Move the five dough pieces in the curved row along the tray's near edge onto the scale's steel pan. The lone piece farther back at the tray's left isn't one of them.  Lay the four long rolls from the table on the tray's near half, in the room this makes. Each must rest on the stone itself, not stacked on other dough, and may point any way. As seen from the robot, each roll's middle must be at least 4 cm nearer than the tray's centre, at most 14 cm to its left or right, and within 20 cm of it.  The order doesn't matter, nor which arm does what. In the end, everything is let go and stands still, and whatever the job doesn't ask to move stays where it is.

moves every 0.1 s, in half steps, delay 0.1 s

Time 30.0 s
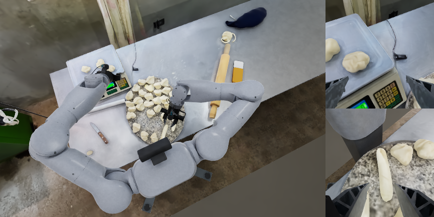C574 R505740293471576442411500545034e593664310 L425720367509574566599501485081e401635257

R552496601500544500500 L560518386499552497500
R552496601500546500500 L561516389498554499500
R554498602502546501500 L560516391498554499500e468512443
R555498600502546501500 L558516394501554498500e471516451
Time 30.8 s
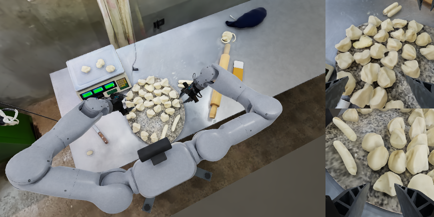C574 R526739332443577470454500589034e605665293 L451727322555574538556501417081e391635238

R558500599500544500500 L559518393500554500500e491512490
R556500598500544500500 L563520390500554500500e492514494
R555504595501540498500 L565524389499552497500
R554508593501536498500 L565528389498552499500
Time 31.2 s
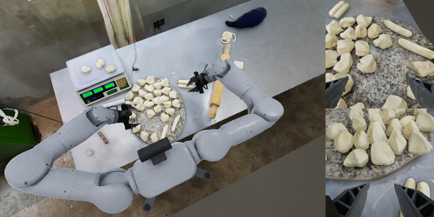C574 R537739353436576490485500599034e606666292 L463731300565575514519501402081e391636237

R547510579498530499500 L558532396496546500500
R541512568498526499500 L553532407496538498500
R531512550499518497500 L540526428498528499500e500518520
R525512537499512497500 L531520444498520499500e498516514
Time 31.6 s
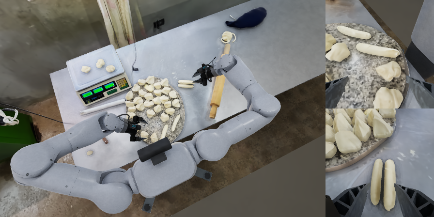C574 R546740368435576503505500600034e604665295 L474737281566575493489501401081e392637242

R513508521500506500500 L516508472500510500500
R504504506 L506502492
hold
hold
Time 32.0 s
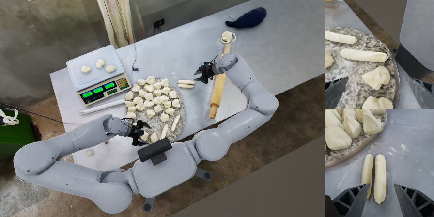C574 R548741372436576506509500600034e602665298 L477738276566574488482500402081e392639245

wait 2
R478524501 L513514499
R456546505 L527528498
R450564500498500499500 L533544495
R456572501 L535554495
R477564497 L524556495
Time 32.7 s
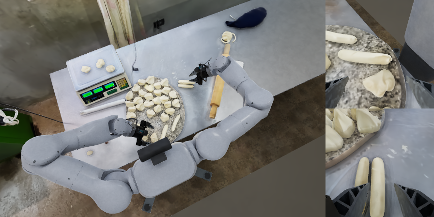C574 R541750374435576508511499599034e599666302 L483745276566575490483501401081e394642251

R493550495 L511554494
R502534496 L503542497
R502524496 L502532496
R501512498 L501516498e513500516
